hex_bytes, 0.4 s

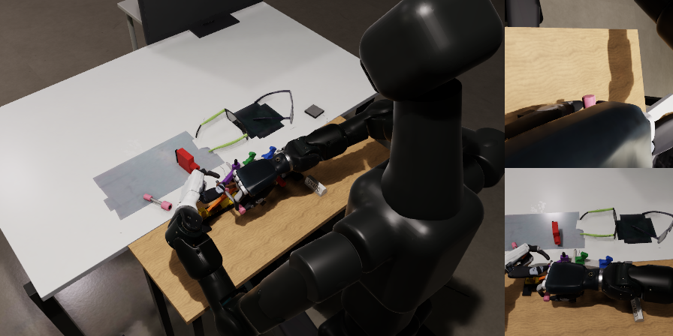R -27 972 746, -33 80 -51, -74 -55 -38, 15, tips -31 90 169, -32 131 175, -33 99 117, -52 101 114, -69 103 109. L -79 938 817, 69 43 58, -57 -17 80, 17, tips -7 91 172, -7 132 183, 6 98 122, 25 101 123, 44 103 122. Camera 1054, 0 74 68, 100 0 0

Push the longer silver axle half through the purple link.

7C380E7E57F881180EFFF800800800800800800800800800800800800800800800800800800800800800C4B800800800800800800800800800800800800800800800
